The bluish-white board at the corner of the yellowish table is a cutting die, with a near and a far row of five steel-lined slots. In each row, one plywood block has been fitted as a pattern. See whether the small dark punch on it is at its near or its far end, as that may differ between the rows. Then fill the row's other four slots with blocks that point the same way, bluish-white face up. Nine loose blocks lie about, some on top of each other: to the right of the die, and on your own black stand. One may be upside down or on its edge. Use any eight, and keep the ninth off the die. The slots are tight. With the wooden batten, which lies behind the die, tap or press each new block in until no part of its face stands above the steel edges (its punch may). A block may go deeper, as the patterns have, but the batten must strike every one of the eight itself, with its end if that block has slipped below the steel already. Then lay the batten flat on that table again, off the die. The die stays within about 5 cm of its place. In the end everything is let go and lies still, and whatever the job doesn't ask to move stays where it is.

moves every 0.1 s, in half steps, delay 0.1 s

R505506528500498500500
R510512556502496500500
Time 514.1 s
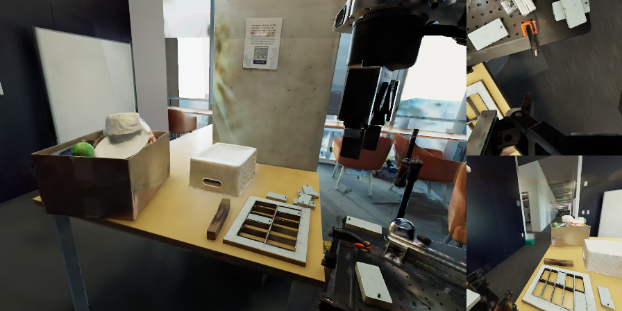C519 R545526325498600492433493426089e662436306

R519522611504490502500
R526530655504486502500
R531538687506484504500
R533544703506482504500
R534546707506480504500
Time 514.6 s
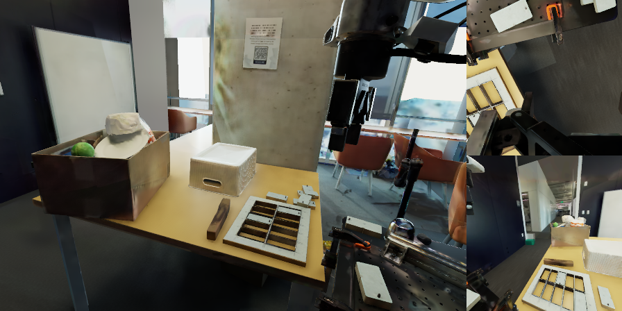C519 R549529347497600494436493423089e660435308

R536546707506478502500
R536546707506478502500
R534542709508478502500
R532540711508478502500
R532540715508478500500
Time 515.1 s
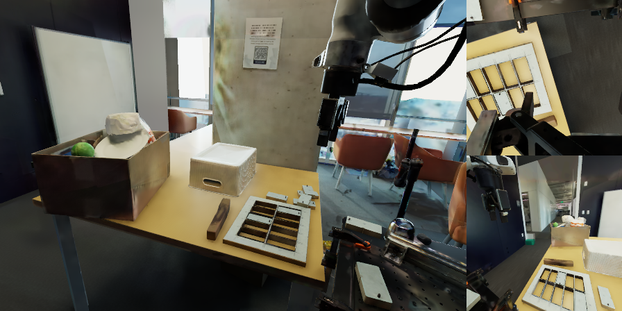C519 R559538389494600497446494416089e649433318

R534540717508478500500
R536542719508478498500
R538544721508478498500
R538544721506478500500
R532544711506480502500
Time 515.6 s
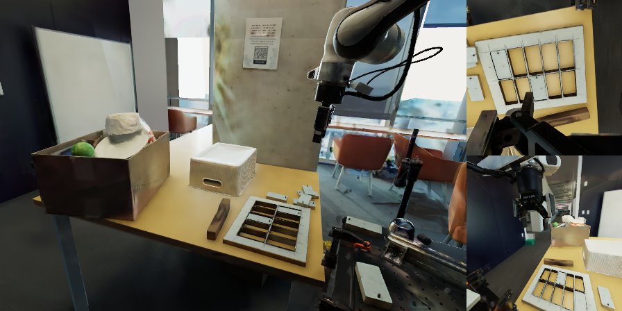C519 R568545422494600500455498411089e637434332

R529542703506480502500
R519534667506484500500
R510528634504486500500
R498516586502490500500
R493506550502492502500
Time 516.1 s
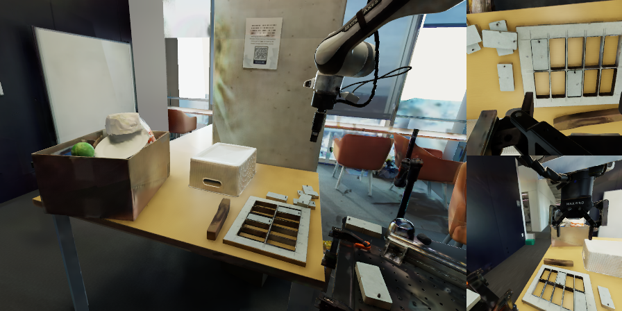C519 R575552452493600503462500407089e624439348

R491498526
R492494514
R494492510
R496494508
R498496506
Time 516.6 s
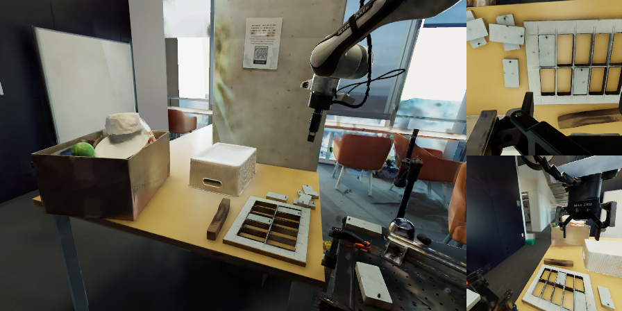C519 R574552456493600504464501407089e621441351

R500500504
hold
hold
hold
hold
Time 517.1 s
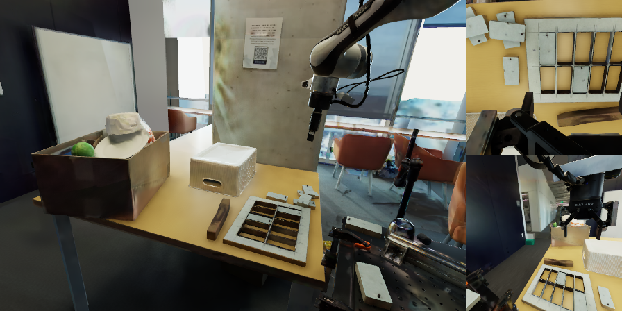C519 R574552457492600503465500406089e621442352

hold
hold
R512516518500514500500
R521534537502528502500
R538564569504552504493
R549590597508572506493
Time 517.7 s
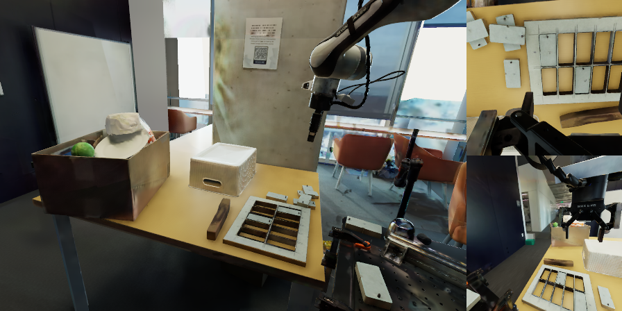C519 R576554459492600503459499409088e620443354

R557610616510584506489
R559620626510590506495
R557624628512594504494
R553626629512594502500
R551626627514594502500
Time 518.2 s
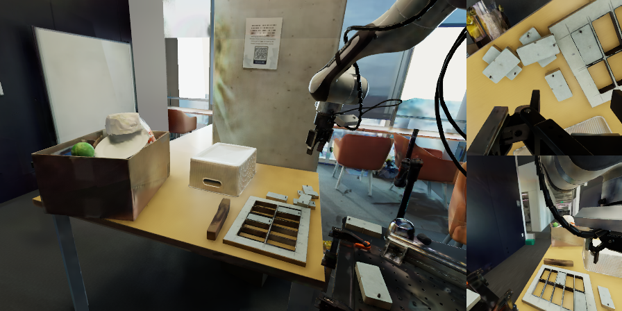C519 R588573477490599511420499439076e614453367

R551628627516594500500
R551630627516594500500
R553632627516594500500
R541626613514578500500
R531622601514560500500
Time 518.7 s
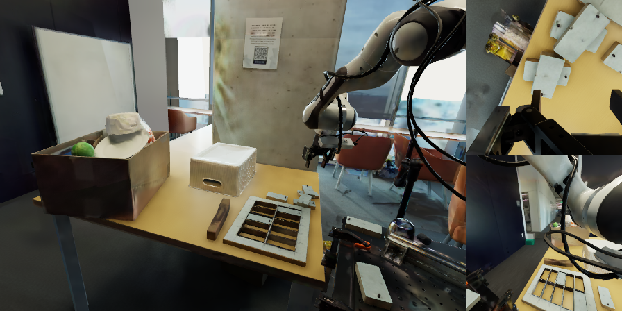C519 R600598498499598520400500496074e606475382

R518604579512538498500
R508588562510524500500
R503556546508514500500
R499528534508510500500
R495508524508508502500
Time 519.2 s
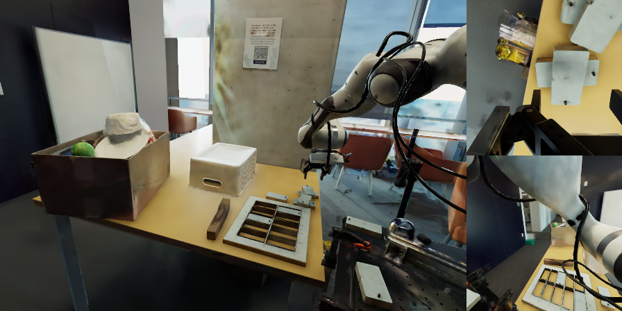C519 R603614506504598522400502509074e604492389

R496498518506508502500
R498496514506508502500
R500498510504508502500
R502502506504506502500
R502504504
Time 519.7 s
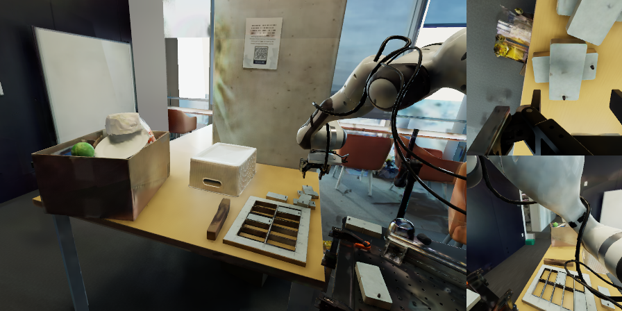C519 R602613508503597524401500512074e605494390

R500504502
hold
hold
hold
hold
